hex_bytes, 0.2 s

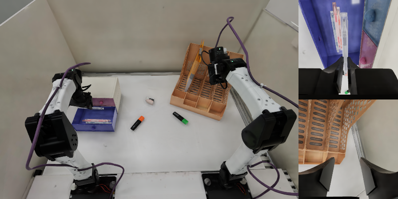R 381 532 551, 52 61 60, 84 -48 -24, 54. L -319 644 463, -19 97 18, 5 -17 98, 10. Camera 795, 0 78 62, 100 0 0

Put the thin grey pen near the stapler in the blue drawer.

8008008008008008006958217C39CA8028237AEFFF
